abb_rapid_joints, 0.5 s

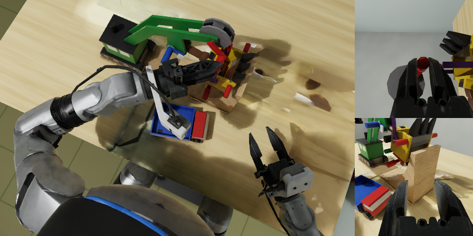R joints -26 -71 87 -1 55 -60 -1, 259 -124 142, 70 71 -2, 71 -70 3, 34. L joints -25 51 -28 -30 30 -1 -16, 310 15 244, 65 -76 2, -3 -5 -100, 14. Camera 107 -5 712, 19 9 -98, 43 -90 0
T_ROB_R: MoveAbsJ [-26.5,-70.6,87.3,-0.9,54.8,-59.9,-0.7], vmax, fine, tool0;
T_ROB_R: g_MoveTo 33.9;
T_ROB_L: MoveAbsJ [-24.6,51.4,-28.1,-29.5,30.5,-0.7,-16.0], vmax, fine, tool0;
T_ROB_L: g_MoveTo 14.1;

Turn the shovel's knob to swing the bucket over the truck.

T_ROB_R: g_MoveTo 33.7;
T_ROB_L: MoveAbsJ [-24.3,51.3,-28.2,-28.6,30.1,-2.6,-13.2], vmax, fine, tool0;
T_ROB_L: g_MoveTo 34.4;
